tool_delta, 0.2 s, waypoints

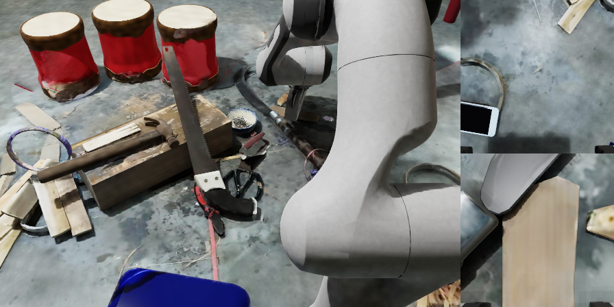R 186 712 922, -1 100 -1, 31 1 95, 66. L -502 430 206, 2 100 -5, 85 1 52, 78. Camera 729, -1 69 72, 100 2 0

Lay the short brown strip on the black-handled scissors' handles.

R500501505499499501499
